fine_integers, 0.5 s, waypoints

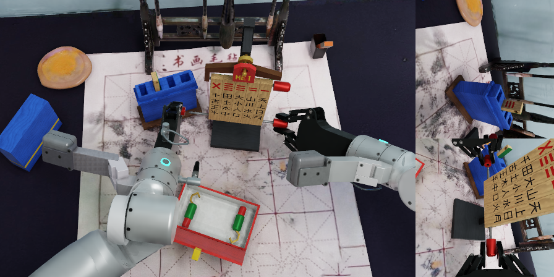R 505 -95 99, 62 62 -48, 69 -15 71, 15. L 536 81 103, 85 -16 -51, 49 -12 86, 13. Camera 164 52 808, 41 -3 -91, -6 -100 0
50501,-9497,9890,17236,19973,15573,1466,53626,8125,10324,17236,13977,8240,1330

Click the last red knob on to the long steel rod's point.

50488,-9500,9868,17239,19969,15580,0,53422,6536,10228,17244,13956,8210,0
